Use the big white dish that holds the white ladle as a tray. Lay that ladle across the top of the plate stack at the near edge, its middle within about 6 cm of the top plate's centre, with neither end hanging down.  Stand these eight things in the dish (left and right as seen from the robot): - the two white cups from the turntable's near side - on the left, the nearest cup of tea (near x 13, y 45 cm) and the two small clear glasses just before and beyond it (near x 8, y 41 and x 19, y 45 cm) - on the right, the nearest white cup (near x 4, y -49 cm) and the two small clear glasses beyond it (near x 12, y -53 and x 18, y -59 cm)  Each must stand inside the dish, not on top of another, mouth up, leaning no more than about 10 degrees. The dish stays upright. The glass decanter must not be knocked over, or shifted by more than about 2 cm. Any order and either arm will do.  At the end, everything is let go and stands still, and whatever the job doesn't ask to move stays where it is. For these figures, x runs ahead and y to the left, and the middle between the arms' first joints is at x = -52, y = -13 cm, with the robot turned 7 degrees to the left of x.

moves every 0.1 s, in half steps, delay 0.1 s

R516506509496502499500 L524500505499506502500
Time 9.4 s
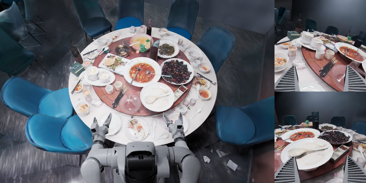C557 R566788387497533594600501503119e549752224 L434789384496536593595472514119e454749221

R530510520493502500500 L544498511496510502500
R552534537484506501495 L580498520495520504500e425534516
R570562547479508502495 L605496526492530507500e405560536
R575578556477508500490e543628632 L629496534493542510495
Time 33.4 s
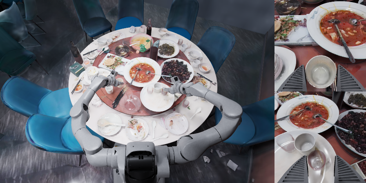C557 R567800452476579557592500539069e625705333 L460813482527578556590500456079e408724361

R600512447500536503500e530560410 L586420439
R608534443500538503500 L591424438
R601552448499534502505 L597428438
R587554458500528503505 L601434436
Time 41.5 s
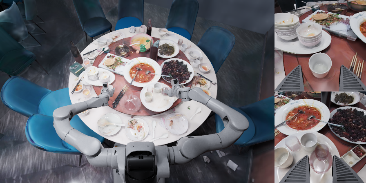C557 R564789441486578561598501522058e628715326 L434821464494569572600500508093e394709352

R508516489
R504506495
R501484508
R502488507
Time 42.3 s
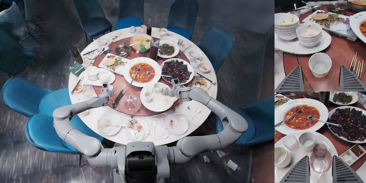C557 R566791440487579560598501521058e628718326 L434821464494569572600500508093e394709352

hold
hold
hold
R500522497 L499514512
R500546493 L496528525
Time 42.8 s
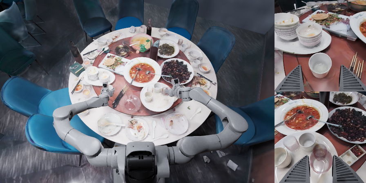C557 R566791440487579561598500521058e628719326 L434822464494569572600500508093e395710352

R499572492 L498538536
R498588493 L500542540
R496574495 L502536531
R498556496 L502528524
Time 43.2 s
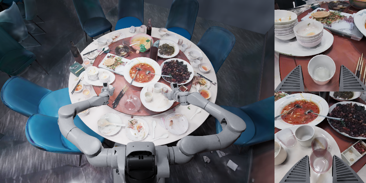C557 R566804440487578561598500521058e628722325 L433829471494569572600500508093e399713357

R500536500 L502518517500500500495
R498526499 L503512512500500500495
R499514502500500500514 L505506506501500498490
R500508500500500500509 L503502502500500497490
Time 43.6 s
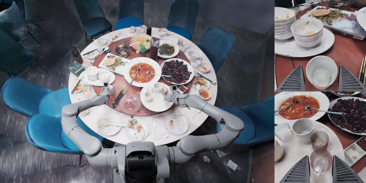C557 R566810439487579560598500521060e628724325 L433832474494569572600501508086e403716359

R500504500502500501505 L503500502500500497490
L502498501500500500490
R500504497 L502498501500500500495
R498504499 L502498501500500500495
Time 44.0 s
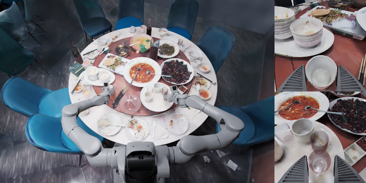C557 R566810440487578561598501521067e628724324 L433832474494569572600500508079e403716359

R499478494 L502476501500500500495
R502454491 L502454501500500500505
R519430492500508500500 L514420501501510498500e466464472
R536414495501516498500 L531394498501518498500e458454463
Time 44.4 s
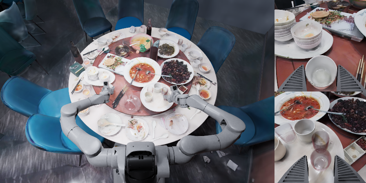C557 R566806437487579560598501520067e628723323 L434826474496570572600500506079e401712358

R551428498503518500500 L551394488500524500500
R562446501503518500500 L574396488502526501500
R569464502501518498500 L594400488502528501500
R569456512506516499500 L604406485502528501500
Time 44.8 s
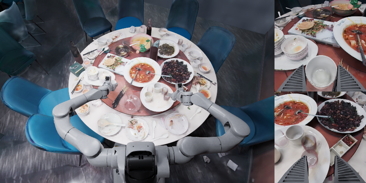C557 R576798434495581559600500508067e630719319 L447807471508570571599500489079e395703353

R593436532512522501500e503454462 L612418481503528500500e501478498
R618430539514528501500e503464460 L620426477503528500500e508486503
R640434540513532500500e503472460 L618454466499528502500
R650440540513532500500e501480468 L622456467497528500500
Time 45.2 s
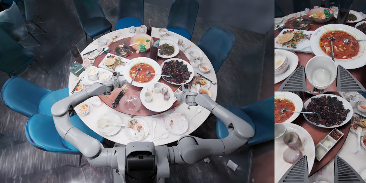C557 R592798432503582558600500495067e630714313 L469791468521569569596500470079e397698353

R617442538513524500500 L629452472500528500500
R572454527509514502500 L630456470502528501500e532496527
R532484507503504502500 L632466467500528500500e536506529
R512496501 L627490460497526500500
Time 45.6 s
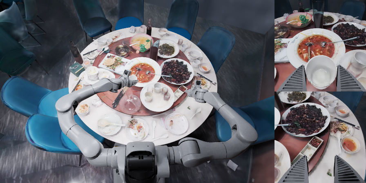C557 R612791437512579560598499481067e630712310 L495780462535569564588500452079e403694358

L628498459500526500500
L633496460500526500500
R500496500 L631510458500524500500
R500496500 L631520458502524501500e564532535
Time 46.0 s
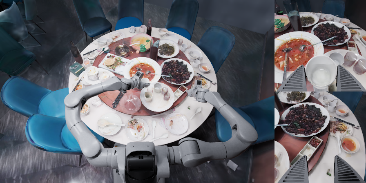C557 R613791437512579560598500481067e630712310 L521780454545570556578500438079e413695364

L620536457500522500500e559546532
L604560451497518500500
L576552462497512500500
L555536474498508499500
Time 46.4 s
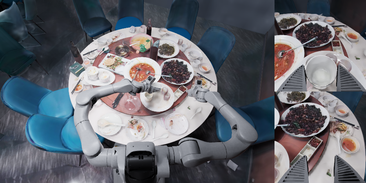C557 R613791437512579560598500481067e630712310 L543787446552570550569500427079e425701370

L527518488
L509508494
hold
hold
